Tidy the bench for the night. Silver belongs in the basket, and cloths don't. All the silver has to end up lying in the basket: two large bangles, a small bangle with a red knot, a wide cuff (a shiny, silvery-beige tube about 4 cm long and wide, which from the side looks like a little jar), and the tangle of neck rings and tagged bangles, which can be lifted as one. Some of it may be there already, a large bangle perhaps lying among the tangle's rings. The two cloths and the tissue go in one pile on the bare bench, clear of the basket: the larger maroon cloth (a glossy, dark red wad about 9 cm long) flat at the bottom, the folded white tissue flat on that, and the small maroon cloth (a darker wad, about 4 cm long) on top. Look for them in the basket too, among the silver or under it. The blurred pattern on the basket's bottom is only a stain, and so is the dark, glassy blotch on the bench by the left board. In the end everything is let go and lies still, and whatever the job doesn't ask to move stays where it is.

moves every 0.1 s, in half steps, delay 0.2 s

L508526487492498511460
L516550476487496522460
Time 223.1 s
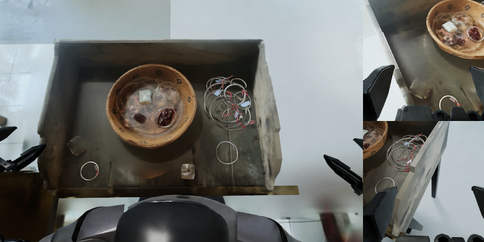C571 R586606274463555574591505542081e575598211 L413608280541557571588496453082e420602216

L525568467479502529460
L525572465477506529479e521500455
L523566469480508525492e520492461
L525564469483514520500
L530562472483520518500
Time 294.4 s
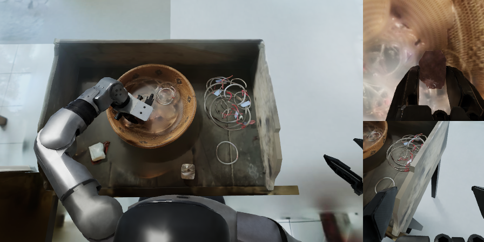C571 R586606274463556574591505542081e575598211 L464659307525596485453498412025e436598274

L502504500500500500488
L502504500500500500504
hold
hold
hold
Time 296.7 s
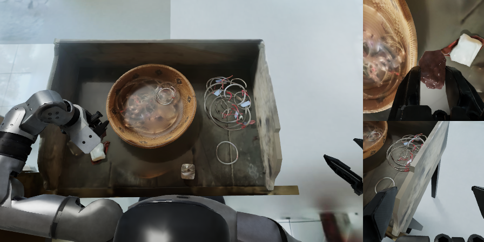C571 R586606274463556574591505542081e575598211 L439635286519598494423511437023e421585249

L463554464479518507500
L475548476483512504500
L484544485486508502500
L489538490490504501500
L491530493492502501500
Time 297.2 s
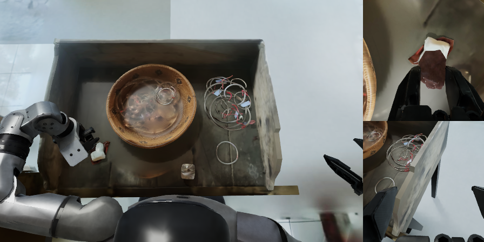C571 R586606274463556574591505542081e575598211 L433645279514597479415501447023e421587250

L491524493
L495522495
L495518495
L497516495
L497514495
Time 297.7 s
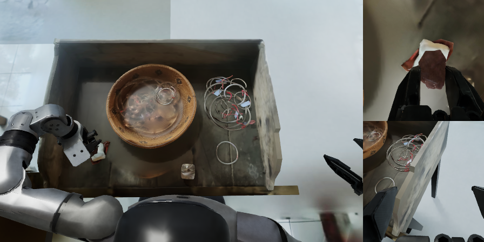C571 R586606274463556574591505542081e575598211 L432650279515596476415500447023e421589253

L496514497
L496514497
L496510497
L496504497
hold
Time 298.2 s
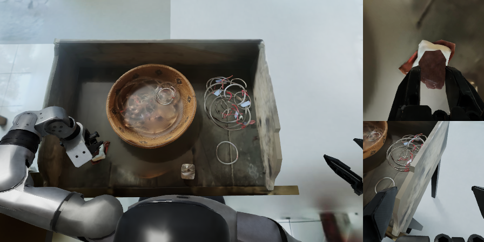C571 R586606274463556574591505542081e575598211 L432653278514596476415500448023e421590254

hold
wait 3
R500500500500500500460 L498502498498500500516
R500500500500500500460 L500502498500500500516
R500500500500500500460 L500500500500500500510
R500500500500500500479
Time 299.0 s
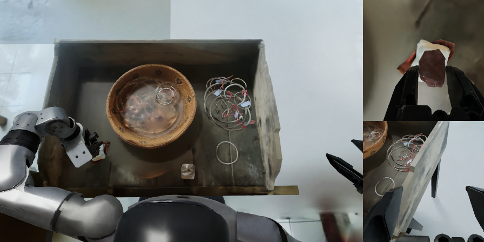C571 R586606274463556574591505542049e575598211 L432653278514596476415499447037e421591254

R500500500500500500492
hold
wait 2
R474510498495492491500 L498480502
R450520499488484484500 L497460504498500502500
R428528495485478482500 L499452506489502504500
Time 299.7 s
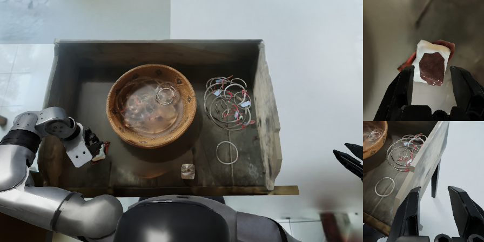C571 R585606274463556574591504542029e575598211 L431652279513596476415498448038e422590255

R420528496484476484500e494482485 L501458504480502509500
R424526495486478488500e496480487 L500466502478502509500
R424528497485478494500 L503468507490496502500
R423530499486478496500 L500468512499492494500
R422540496482478497500 L502466514503488490500
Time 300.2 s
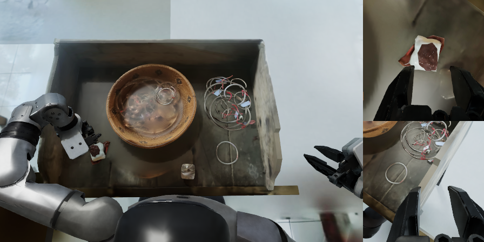C571 R569612273459569560583500556029e575596209 L431643281506594467414489451038e423588257

R446530496488484500500 L499480506501492492500
R450536495486484500500 L502488502497492495500
R448544494482482497500 L503490507494494497500
R442548493480480497500 L502484510496494497500
R447558492479480491500 L500480516506498501500
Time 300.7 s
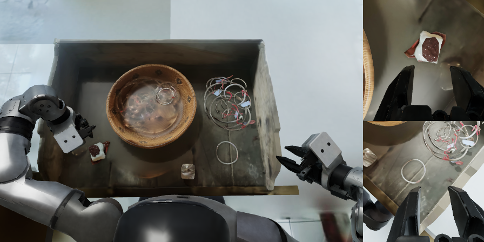C571 R556620273454576546573504568029e576595213 L431637284512595471416494446038e425584258

R451566493478480487500 L500474526517502507500
R465554493482484487500 L500480524517502507500
R467554491481490489500 L499486520519504507500
R467560493482492487500 L501488520524506504500
R465562493480492487500 L504490517520506503500
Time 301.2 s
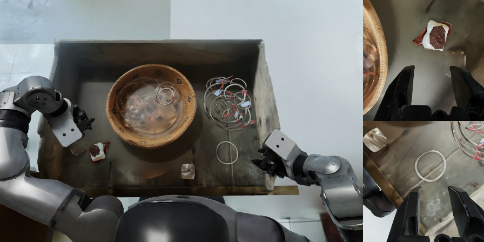C571 R547630272456585530564506577029e578592220 L431633288510597478416496446038e426581259

R467560489479496489500e492442553 L501498508510504503500
R473548494485500494500 L503500505
R474540498488502498500 L504498503
R473534502492504501500 L504498503
R478532501492504501500 L504498503
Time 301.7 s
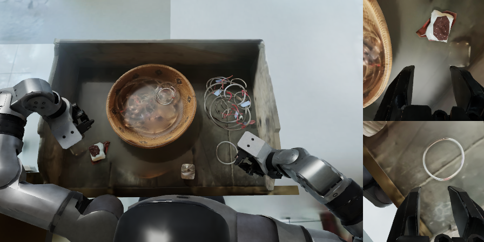C571 R541642271466593515559509580029e577581232 L431632290507599487415499447038e425580256

R481524503494504501500 L502498502
R485518508497506504500 L502498502
R489514508498504502500 L504498503
R491512509 L504498503
R493510507500504500500 L503498505
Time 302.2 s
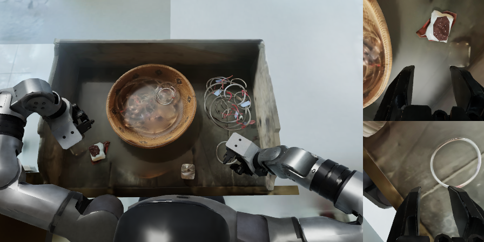C571 R537649270467594509559513579029e571573243 L431632290507599487415499447038e425580256

R493508507500504502500 L501498504
R493508507498504500500e502512510 L501498504
R495508509e505516509 L502498502
R496502514 L504498503
R497494518506500499500 L504498503
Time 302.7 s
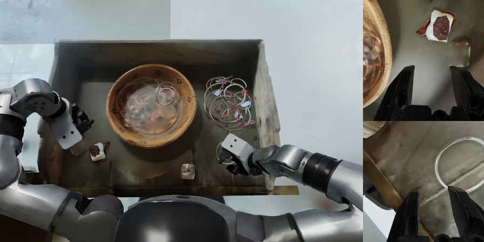C571 R535652269468595505561517578029e569573247 L431632290507599487415499447038e425580256

R501496510 L504498503
R501498506 L502498502
R503498505
R501498504 L501498504
R503498505 L501498504
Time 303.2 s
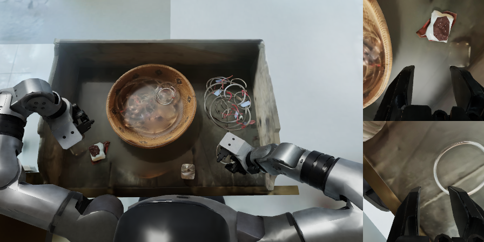C571 R535652271468595506560515579029e569574248 L431632290507599487415499447038e425580256

R503498505 L501498504
R503498505 L504500503
R503498505 L504500503
R503498505
hold
hold
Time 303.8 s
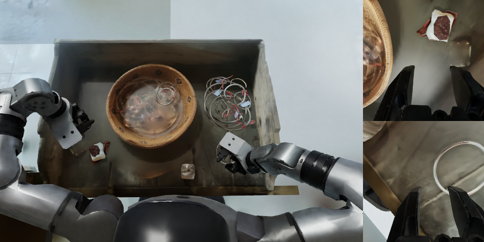C571 R535651271469595507560514579029e569574248 L431632290507599488415500447038e425580256

hold
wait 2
R498504502501504504500
R495508503505506507500
R493512505507508507500
R493512507509506505500
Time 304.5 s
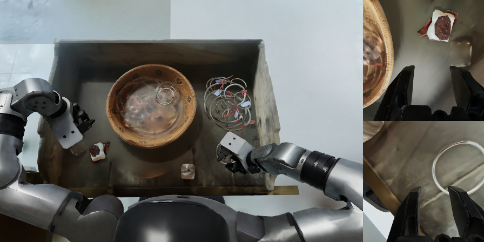C571 R535652271467594508562515577029e570574247 L431632290507599488415500447038e425580256

R493512505509506507500
R493510505507504507500e511516494
R493510503505502505500
R490506511508500503500
R492504515510498501500
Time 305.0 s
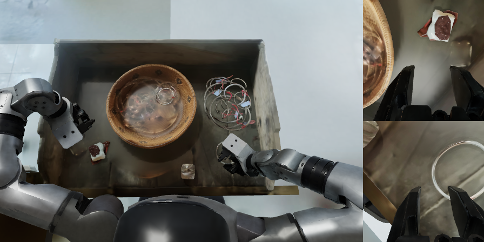C571 R534655270463592512566517573029e571577247 L431632290507599488415500447038e425580256

R493508509508500503500
R493510507
R491512505
R493512505504502501500
R493510503e504516501
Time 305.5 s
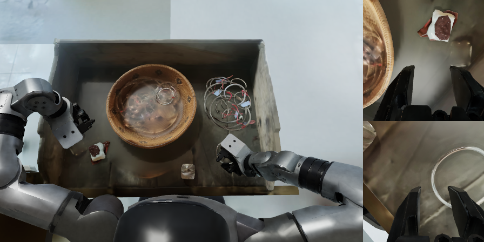C571 R533657272462591516566515574029e571579248 L431632290507599488415500447038e425580256

R495510503e506516499
R493506509
R492506515506496501500
R493510507
R495506505
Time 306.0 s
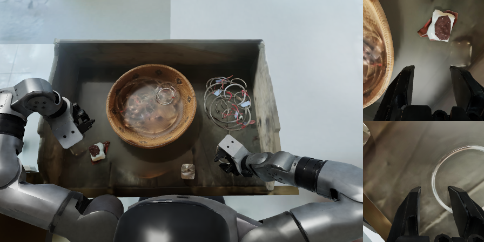C571 R532660272462591517567515573029e571581249 L431632290507599488415500447038e425580256

R500500500500500500500
R500500500500500500500
R505490495
R501492496
R499494496e503496494
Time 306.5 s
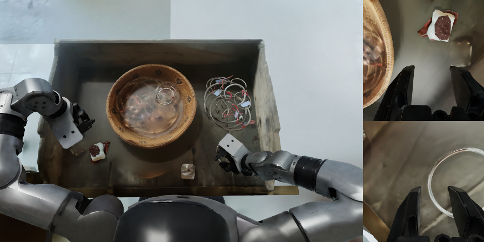C571 R532660273463591518568514572029e571581250 L431632290507599488415500447038e425580256

R495498493
R495498495
R495498495
R496500497
R496498497
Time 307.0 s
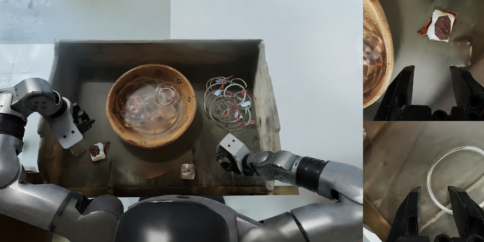C571 R533659273463591518568514572029e571581249 L431632290507599488415500447038e425580256

R494500497
R492502497
R490504497
R490504499
R492504499
R496504499
R498504500
R498502498
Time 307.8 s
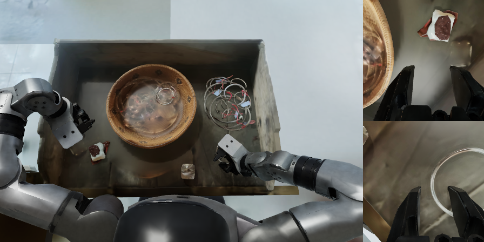C571 R532660273462591517567514573029e571582250 L431632290507599488415500447038e425580256

R496502497e505510495
R496502497e505510495
R500500500500500500500
R500500500500500500500
hold
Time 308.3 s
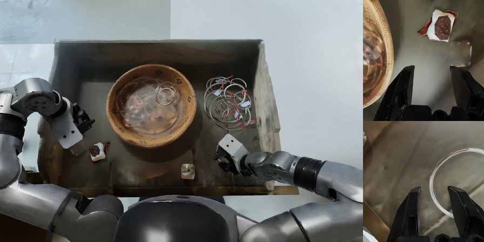C571 R532660273462591518569515571029e572583249 L431632290507599488415500447038e425580256

hold
R498502498500500500471
R498502498500500500471
R498502500500500500485
hold
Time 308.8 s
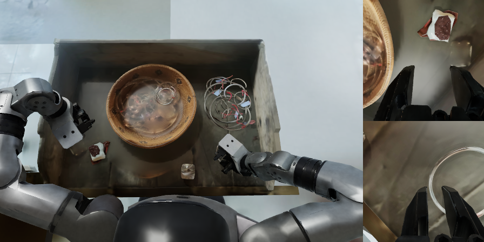C571 R532661273462591518569515571005e572583249 L431632290507599488415500447038e425580256

hold
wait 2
R499470494
R499438490502500502496
R497412477505500507496
R493406463505496509496
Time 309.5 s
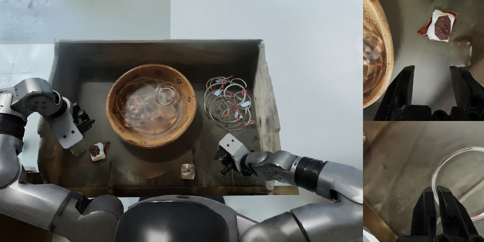C571 R532658274463591519570513570005e572582247 L431632290507599488415500447038e425580256

R492414458505496509496
R490424460505494509496
R494456471501494506496
R494482483
R495498491
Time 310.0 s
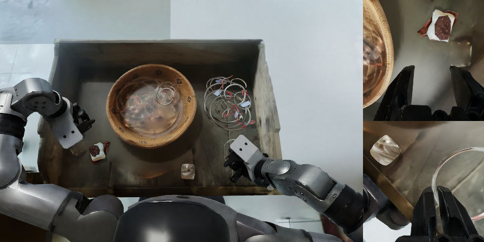C571 R532638268457586526570513571005e576578229 L431632290507599488415500447038e425580256

hold
hold
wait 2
R500500500e500500502
R502500502500502500496e500502500
R504500503e500504500
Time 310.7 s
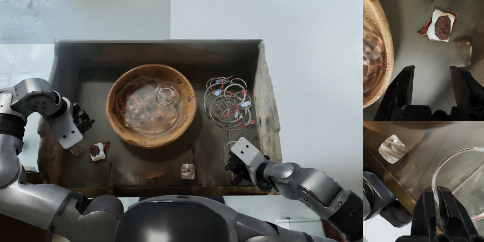C571 R532638267456586525568514572005e576579227 L431632290507599488415500447038e425580256

R506500503e502506498
R509502505500504500496e503508496
R511502508500506500496e503510494
R513502508500508500496e503512494
R513502508500508500496e505514495
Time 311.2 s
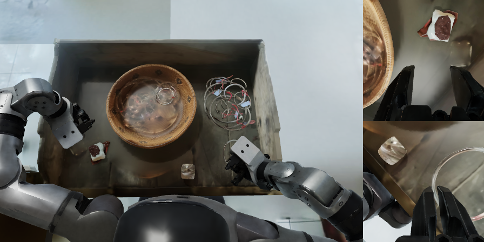C571 R532637269456586527569513572005e577580227 L431632290507599488415500447038e425580256

R511502508500508502496e505518495
R509504509499506504496e505520497
R507506509497506504496e506522501
R507506509497504506496e506524503
R505508509497504506496e505526505
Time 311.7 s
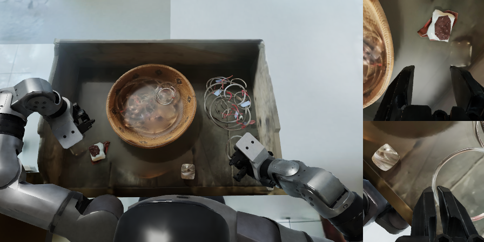C571 R533636272455584531571512570005e578584226 L431632290507599488415500447038e425580256

R501508508497502506496e505528509
R497508510497498506496e506528515
R495510507495496505496e505528519
R493512507493496505496e503526523
R489510506493494505496e502524527
